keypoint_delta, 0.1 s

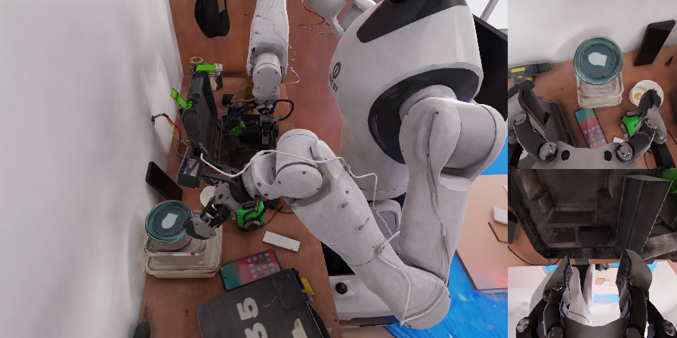R 39 669 729, -1 100 0, -1 0 100, 60. L -118 510 338, -80 60 5, 9 3 100, 120. Camera 790, 0 76 66, 100 0 0

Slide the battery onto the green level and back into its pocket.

R500508499501501499501500499
